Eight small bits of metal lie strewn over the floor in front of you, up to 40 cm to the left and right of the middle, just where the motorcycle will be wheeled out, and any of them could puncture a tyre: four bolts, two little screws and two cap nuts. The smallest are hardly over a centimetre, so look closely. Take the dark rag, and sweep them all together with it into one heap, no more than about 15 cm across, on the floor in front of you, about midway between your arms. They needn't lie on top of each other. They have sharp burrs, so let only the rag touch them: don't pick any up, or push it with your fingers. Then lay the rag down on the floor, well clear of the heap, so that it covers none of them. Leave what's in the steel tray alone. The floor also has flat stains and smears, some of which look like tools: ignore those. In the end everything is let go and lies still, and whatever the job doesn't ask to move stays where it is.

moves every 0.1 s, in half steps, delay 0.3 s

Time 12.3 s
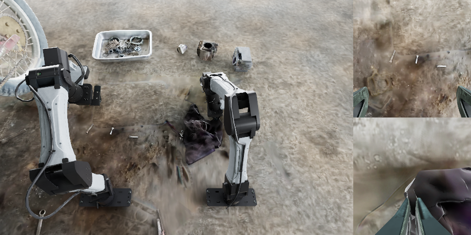C557 R549719394528596494497495400009 L421657370499590544600501501098

R403530550491434492492
R409530550490430491492
R422530545490430489492
R432532542491432486492
R448534533493440485492
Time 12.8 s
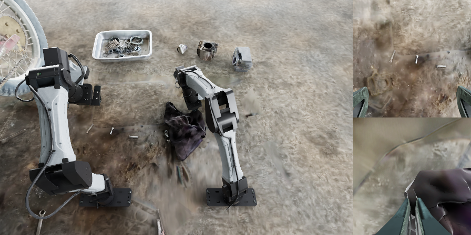C557 R525719406526596506531497405009 L421657370499590544600501501098

R457536527493446485492
R470536519493454485492
R480536515492462484492
R488536508492470484492
R494538506493478485492
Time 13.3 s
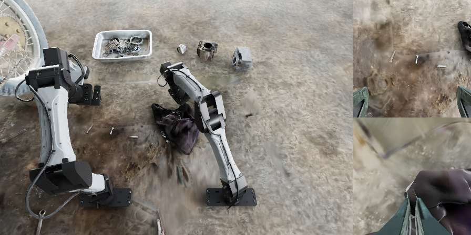C557 R512718414522596515561498421009 L421657370499590544600501501098

R500540500493484485492
R503538497493488485492
R503538495493490485492
R503540497493490485492
R505540496494490487492
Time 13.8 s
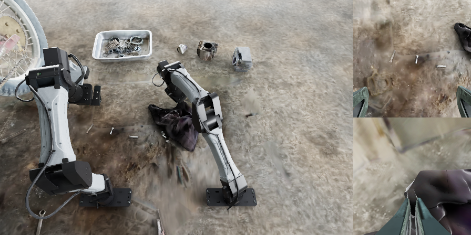C557 R509718416522596517568498427009 L421657370499590544600501501098

R504536494494492489492
R506520494495496491492
R506516494496498493492
R503514497
R504504499
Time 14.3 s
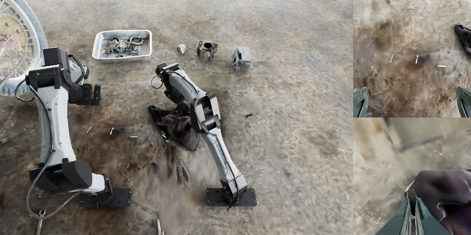C557 R509721416525596516571494429009 L421657370499590544600501501098

hold
hold
hold
R500506500
R500516500
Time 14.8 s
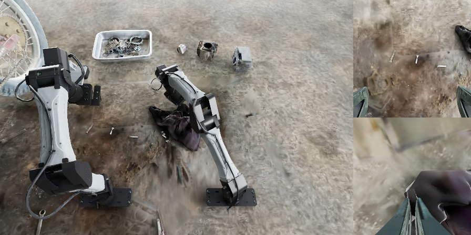C557 R510723416527595515571491430009 L421657370499590544600501501098

R502520499501502502538
R501520497501502502538
R500506500501502502525
R497494503
R498468501 L518508511500502500460
R500446500504502505500 L536514519497504499460
R515410489506500506500 L567528536497510499473
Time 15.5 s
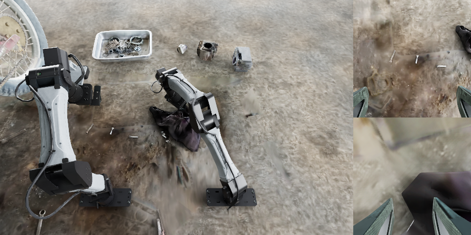C557 R510728415528595513571489430046 L421657370499590543600501501098

R528378484510500509500 L586540549495512497492
R559350463515490514540 L607554559492516496500
R579340448522480522540 L615560565490518497500
R602350440524470528531 L622566566488522496500
R612366430523460530513 L622568566488524496500
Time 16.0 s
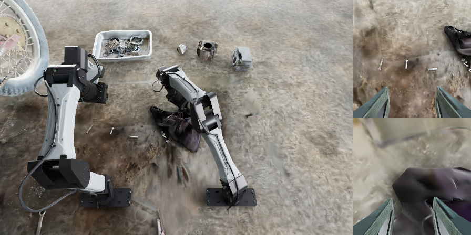C557 R513720410530595511572485432056 L434662376504590543600500490052

R611390422521450531507 L622568566490528495500
R605404416520440533500 L625562570491532492500
R600412415522434535500 L628556571495534491500
R594414415525430536500 L633554573496538489500
R587416415527428535500 L633560569494540487500
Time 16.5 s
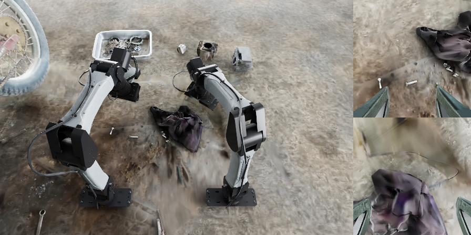C557 R540692394509594532585509448097 L462680391513595530595497469052

R581418415527426535500 L633566567494542487500
R567428422528432533500 L629576564496540487500
R553426440533438529500 L629580562498538488500
R538420464537450521500 L613580553498534488500
R533420480538460512500 L600576546499528490500
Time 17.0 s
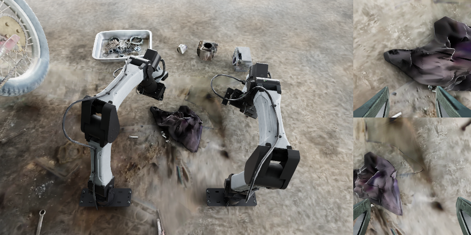C557 R567679374481591536592529473097 L486698405522596519586490449052

R521440495532470508500 L578562537501520489500
R513454502527480506500 L563550531503514490500
R503462509523486505500 L548532522503510490500
R498466511521492506500 L537518517504508492500
R494470513517496507500 L527504512504506492500
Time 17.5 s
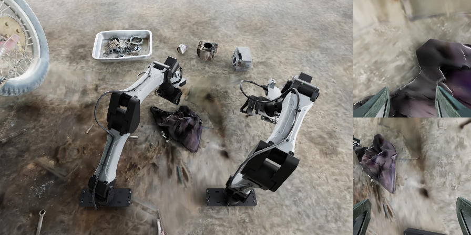C557 R577671366467586538592538494097 L503716414527596511577486438052

R493472511515498508500 L524496509504506492500
R493472511515500506500 L522492507504506492500
R496472512515500506500 L522492507504506494500
R494476508513500506500 L522492507504506494500
R494484506508500506500 L520494508504506494500
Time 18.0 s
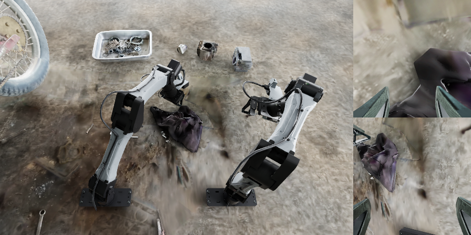C557 R577670366465585540592539498097 L505719415527596511577485438052

R495490504 L516496503503506495500
R498494501 L509500501
R499496498 L504500501
hold
hold
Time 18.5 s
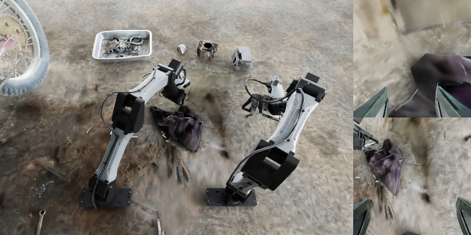C557 R576667368462582544591542500097 L507719416530595512575485436052

hold
L500520494
L497542486500502500500
L491560473494502502500
L487554467493500504500
L491528480
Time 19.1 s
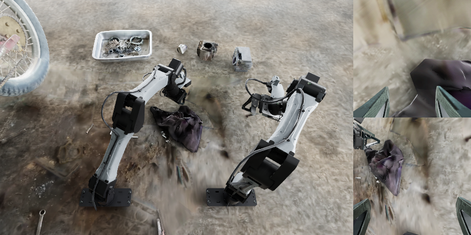C557 R576667368462581544591542500097 L509721417532594515574485434052

L492516482
L492512482
L490512482
L489514480
L489514480495500504500
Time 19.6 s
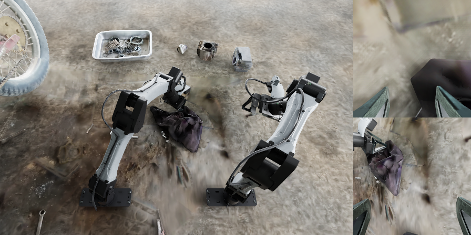C557 R576667368462581545591542501097 L508729415532594513574484434052

L489514480495500504460
L489514480495500504460
L479516488497498510467
L470522487496496512486
L472522486495496510491
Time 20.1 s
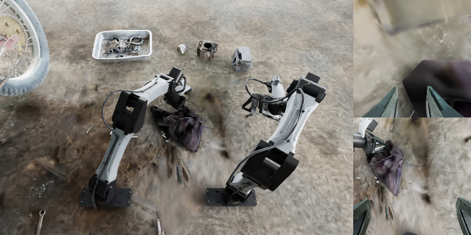C557 R576667368462581545591542501098 L511729414536593512572481433023

L476520485495496510491
L479496488495496510491
L479474488495496510492
L480464490494496508492
L487456500
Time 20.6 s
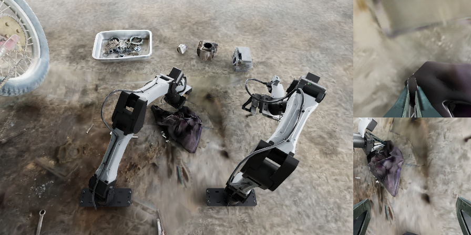C557 R577667367463581544591541500098 L511729414536593513572482433009

L494458508
L499460517508498499492
L502464518509498497492
L502464518509498497492
L502464518509498497492
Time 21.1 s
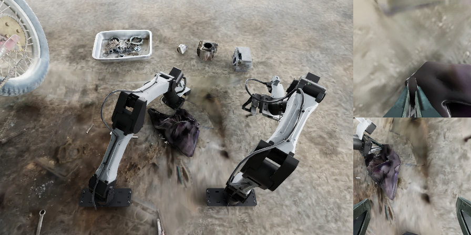C557 R577667367463581544591541500098 L507728410530595507573482434009

L502464518509498497492
L504466518509498497492
L503470514508498497492
L501476510506498498492
L500478506
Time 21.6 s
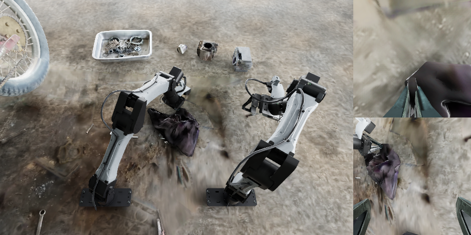C557 R577667367463581544591541500098 L507726411530595509573483434009

L499484504
L501492502
hold
hold
hold
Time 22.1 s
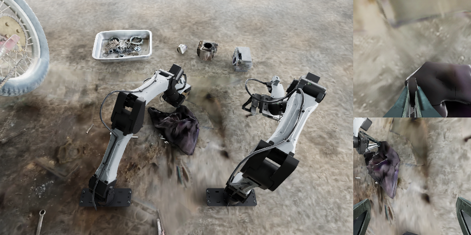C557 R577667367463581544591541500098 L508723413530595511573485434009

L486502509499494498492
L472502518499488498492
L443502536500476500492
L421502548500466500492
L394504555500456500492
L376508557498450501492
L362512547496450501492
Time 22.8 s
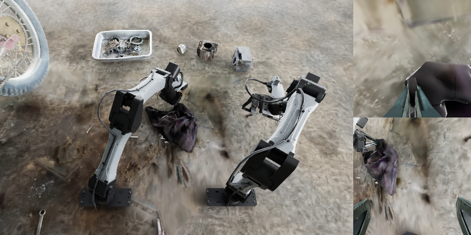C557 R577667367463581544591541500098 L501722418530594515579484441009

L357518538494450502492
L355522528492452503492
L358520523494454502492
L356520517494456502492
L354518512494456500492
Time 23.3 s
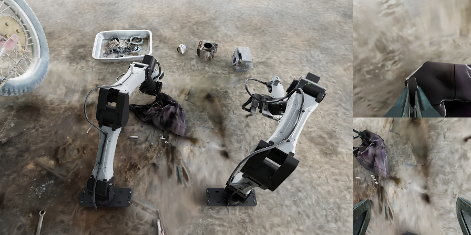C557 R577667367463581544591541500098 L473721430524594525594484471009

L352518506496458499492
L353518501496458499492
L355518494494460502492
L358518491494460502492
L356518488496462501492
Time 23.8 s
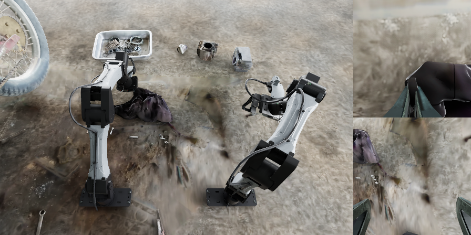C557 R577667367463581544591541500098 L441721436515594531599483501009

L356518486496462499492
L354518480496462499492
L356516479496460499492
L359524470496460499492
L363532462494460500492
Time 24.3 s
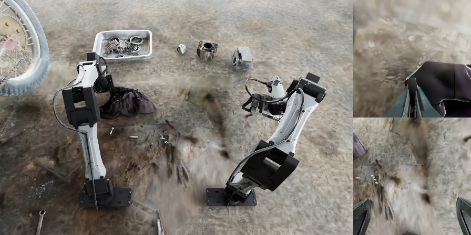C557 R577667367463581544591541500098 L410720434506594534594484529009

L366540448493458498492
L370540441493456498492
L379540425492452496492
L389542409492452496492
L409540387492450494492
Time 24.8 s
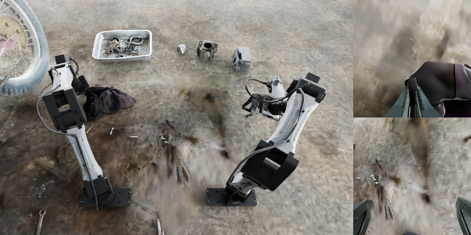C557 R577667367463581544591541500098 L379718427495593536582483555009

L422524376494448496492
L447514370495444497492
L463514367495440497492
L502520368495438497492
L528524370494436496492
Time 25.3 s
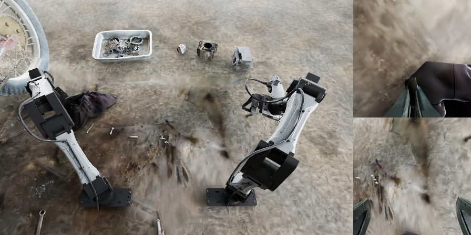C557 R577667367463581544591541500098 L359721408486594532561483577009

L566526376494438494492
L588526386494438496492
L611528399494444496492
L627528413494448496492
L640528427494458496492
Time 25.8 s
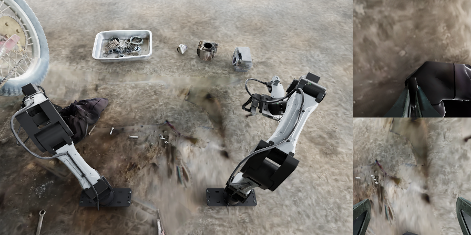C557 R577667367463581544591541500098 L363720381473594523523483596009

L643528435495462497492
L646528444495470497492
L648530445493476498492
L647530454493482498492
L644530457493484498492
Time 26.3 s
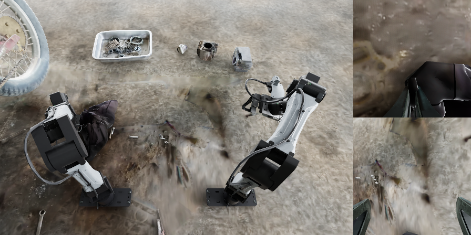C557 R577667367463581544591541500098 L388719370470594518503482598009

L642530464494488500492
L641530467494492502492
L629528471494494502492
L614526474492494503492
L592526479493494504492
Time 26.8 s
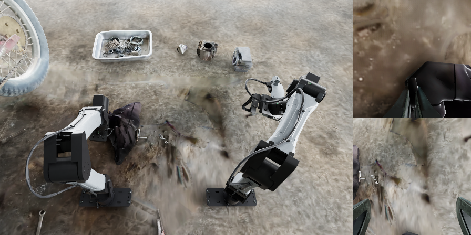C557 R577667367463581544591541500098 L424720366471594518503483598009

L582520491495496504492
L564518495497498505492
L549518496496498506492
L531520492494498506492
L520518491494498506492
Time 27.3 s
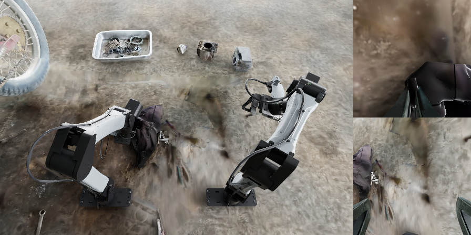C557 R577667367463581544591541500098 L445720365472594519506482598009

L497518492494500506492
L480520496494500506492
L443520500492502507492
L412520502492502507492
L382522500490506508492
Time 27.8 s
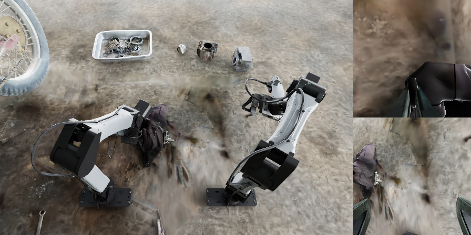C557 R577667367463581544591541500098 L449720365472594519504482598009

L367524494485512507492
L370526491483516506492
L382528489482520504492
L413528485482520504492
L435530484482520502492
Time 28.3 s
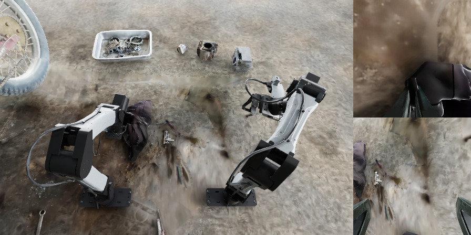C557 R577667367463581544591541500098 L425719371469593520497478597009

L464532482483518499492
L480532486485516499492
L496532487485512499492
L502532487487510498492
L504532486487508498492
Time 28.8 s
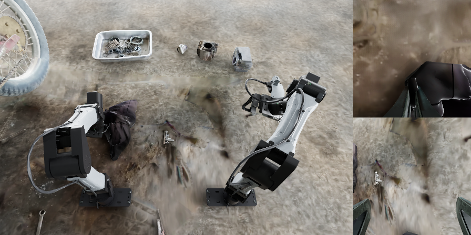C557 R577667367463581544591541500098 L410719371469593520502480598009

L504532486487506498492
L506532485489506498492
L506532485489506498492
L506526485489504498492
L505522484490502497492
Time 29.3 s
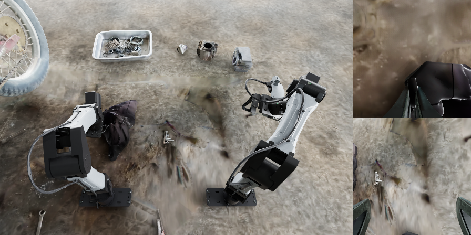C557 R577667367463581544591541500098 L410719371469593519504481598009

L504516488493502498492
L503508490
L501504496
hold
hold
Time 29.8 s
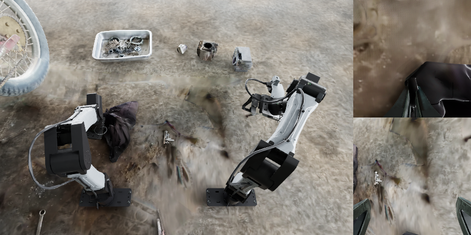C557 R577667367463581544591541500098 L410722370470594516506485599009

L499510498
L499518498
L500520500500500500538
L501516502500500500538
L499508503502498499525
L499502504
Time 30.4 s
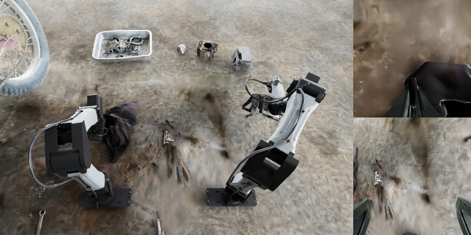C557 R577667367463581544591541500098 L411725369470594515506486599020

L499476504
L501452502
L501408504507498502500
L503362520516498503500
L503342522521498506540
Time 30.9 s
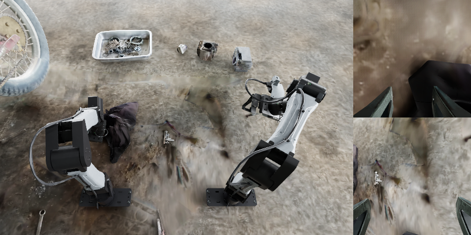C557 R577667367463581544591541500098 L411726365472596509506493600045

L504346513521498506540
L505372503518498504532
L504392499518496504514
L504420499516496503507
L503438501516496503500
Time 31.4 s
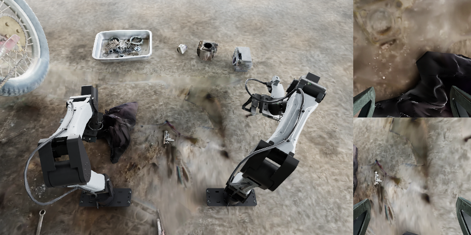C557 R577667367463581544591541500098 L412702362472595510507492599091

L501456508514498504500
L500464513514498504500
L501468515512498504500
L501468515512498504500
L501468515512498504500
